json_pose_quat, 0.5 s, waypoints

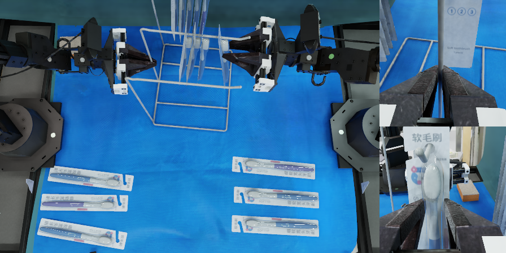R 132 -60 232, 9 100 5, 100 -9 -2, 18. L 153 113 135, 7 -98 -17, -100 -7 -2, 2. Camera -162 28 768, 24 -1 -97, 0 -100 1
{"right": {"position": [0.132, -0.060, 0.232], "rotation": [0.494, -0.512, -0.462, -0.530], "gripper": 0.018}, "left": {"position": [0.153, 0.113, 0.135], "rotation": [0.432, 0.556, -0.527, 0.477], "gripper": 0.002}}

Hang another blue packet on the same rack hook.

{"right": {"position": [0.136, -0.025, 0.231], "rotation": [0.495, -0.512, -0.459, -0.531], "gripper": 0.004}, "left": {"position": [0.153, 0.112, 0.135], "gripper": 0.000}}
